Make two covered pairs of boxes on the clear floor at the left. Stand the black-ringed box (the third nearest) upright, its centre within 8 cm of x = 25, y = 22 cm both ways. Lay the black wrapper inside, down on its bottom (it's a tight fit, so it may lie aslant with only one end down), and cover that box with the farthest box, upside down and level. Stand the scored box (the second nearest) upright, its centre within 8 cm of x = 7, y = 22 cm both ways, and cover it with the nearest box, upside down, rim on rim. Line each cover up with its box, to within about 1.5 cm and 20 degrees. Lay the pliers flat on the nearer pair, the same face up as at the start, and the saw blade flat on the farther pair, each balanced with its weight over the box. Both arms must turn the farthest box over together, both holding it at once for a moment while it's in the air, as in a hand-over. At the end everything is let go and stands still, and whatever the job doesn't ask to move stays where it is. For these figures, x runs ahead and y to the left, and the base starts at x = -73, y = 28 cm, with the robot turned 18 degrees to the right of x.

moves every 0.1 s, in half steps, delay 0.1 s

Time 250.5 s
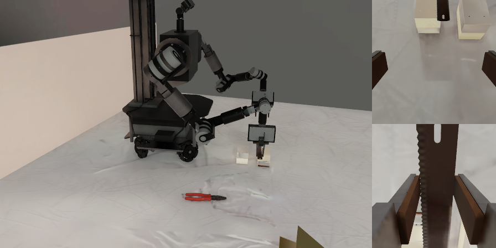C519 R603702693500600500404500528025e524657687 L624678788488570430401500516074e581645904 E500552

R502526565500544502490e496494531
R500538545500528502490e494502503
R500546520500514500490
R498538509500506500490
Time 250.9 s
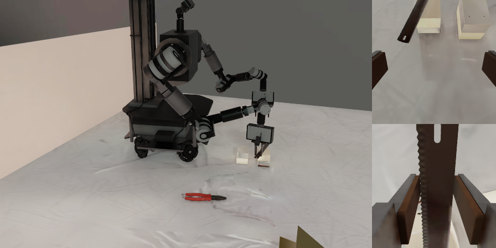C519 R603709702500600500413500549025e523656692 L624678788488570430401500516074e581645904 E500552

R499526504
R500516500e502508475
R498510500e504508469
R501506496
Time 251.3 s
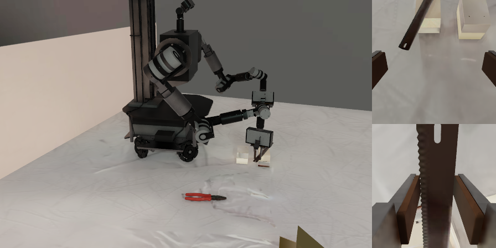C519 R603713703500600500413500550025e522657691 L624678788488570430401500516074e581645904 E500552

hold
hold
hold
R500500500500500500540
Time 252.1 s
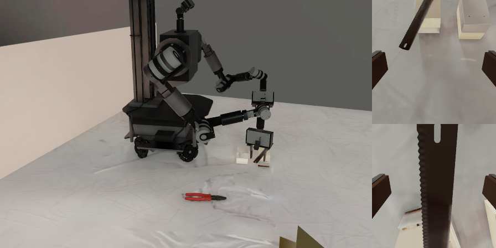C519 R603714703500600500413500550074e523658689 L624678788488570430401500516074e581645904 E500552

hold
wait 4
R498478500
R498458500
R488438488500490500500
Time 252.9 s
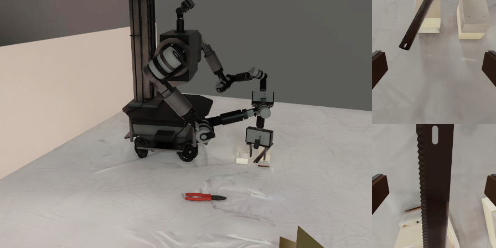C519 R603709703499600500413499550074e523658687 L624678788488570430401500516074e581645904 E500552

R475424474500480500500e505506462
R447450445500458498500e481528428
R422478421500440498500
R411498413500436500500
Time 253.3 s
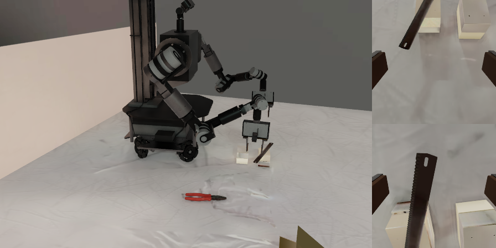C519 R592698693500600501402499521074e519662676 L624678788488570430401500516074e581645904 E500552

R410506411498434500500
R409510411498436500500
R409510411500436500500
R408508409500434500500
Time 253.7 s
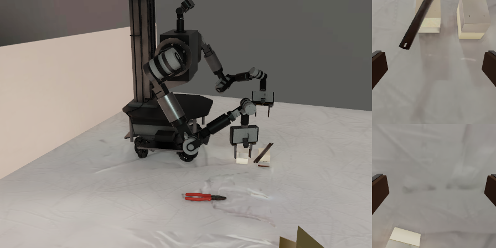C519 R572699674500600501404500470074e504668654 L624678788488570430401500516074e581645904 E500552

R406508409498434500500
R407508411498434500500e402494398
R407508411500434500500e396484399
R406510409500436500500
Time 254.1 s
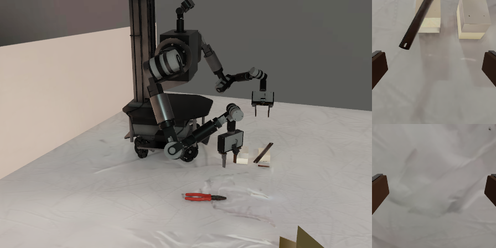C519 R553701656500600500432500427074e483666631 L624678788488570430401500516074e581645904 E500552

R406512407498436500500
R407520411498436500500
R409528415498438500500
R427546432498452502500
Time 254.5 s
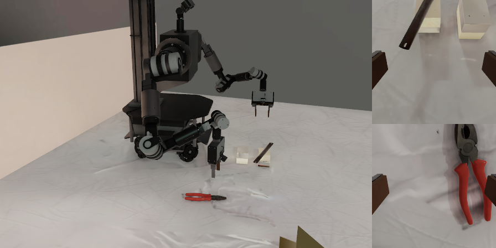C519 R534705638501600500475500403074e460657611 L624678788488570430401500516074e581645904 E500552

R442560448498464502500
R464560472498480502500
R484556489500494502500
R496530499
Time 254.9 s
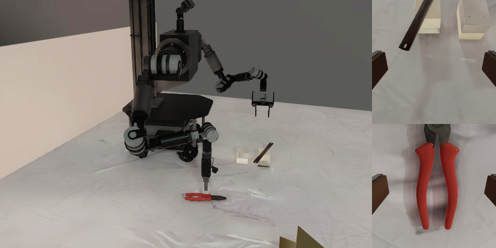C519 R526718630501600500490500400074e447649604 L624678788488570430401500516074e581645904 E500552

R496506501
hold
hold
R502526500
R504552497
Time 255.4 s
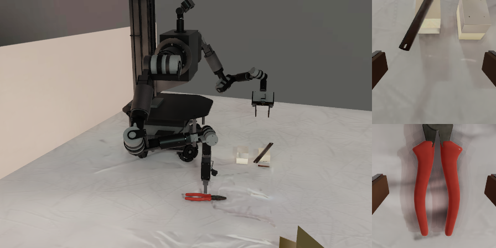C519 R526721630501600500491500400074e446649605 L624678788488570430401500516074e581645904 E500552

R500554500
R498548500
R498534500
R498522500
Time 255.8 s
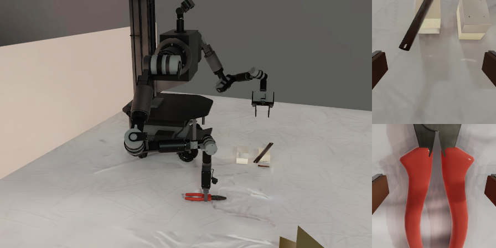C519 R526731630500600500491500400074e445651607 L624678788488570430401500516074e581645904 E500552

R500510500
hold
hold
hold
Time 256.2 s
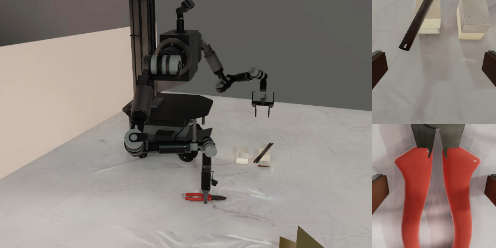C519 R526732630500600500491500400074e445652608 L624678788488570430401500516074e581645904 E500552

R500500500500498500460
R500500500500498500460
R500500500500500500475
R500500500500500500482
